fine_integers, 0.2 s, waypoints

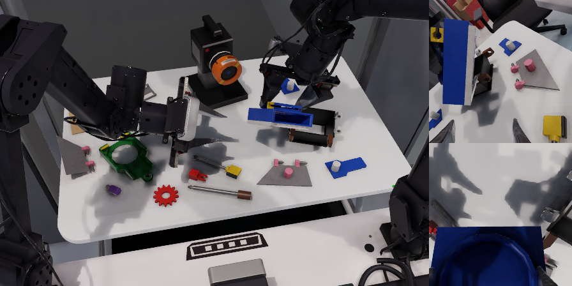R 283 -162 126, 3 38 -92, 4 -92 -38, 71. L 269 -31 104, -14 -96 -26, -76 27 -59, 45. Camera -271 78 698, 64 -12 -76, -19 -98 0
28305,-16173,12624,-27508,-415,-461,7099,26866,-3073,10379,7915,-19408,13925,4489

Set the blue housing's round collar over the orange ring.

27385,-15141,12660,-27192,-400,52,6040,26860,-3073,10385,7910,-19407,13925,4404
